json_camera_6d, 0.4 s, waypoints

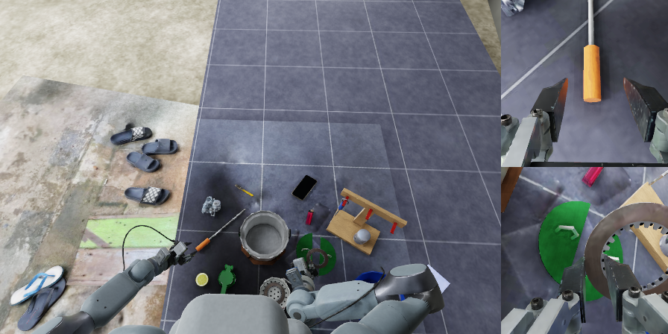R 249 406 1213, 29 -17 94, 84 -43 -34, 17. L -268 378 1330, 50 -8 87, 67 66 -33, 48. Camera 1434, -1 -49 -87
{"right": {"position": [0.249, 0.406, 1.213], "rotation": [-0.459, -0.888, -0.021, 0.839, -0.426, -0.339], "gripper": 0.017}, "left": {"position": [-0.268, 0.378, 1.330], "rotation": [0.550, -0.743, -0.381, 0.672, 0.665, -0.326], "gripper": 0.048}}

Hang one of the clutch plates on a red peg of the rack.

{"right": {"position": [0.365, 0.325, 1.227], "rotation": [-0.483, -0.822, -0.303, 0.740, -0.198, -0.643], "gripper": 0.000}, "left": {"position": [-0.268, 0.377, 1.330], "rotation": [0.550, -0.743, -0.380, 0.673, 0.664, -0.326], "gripper": 0.048}}
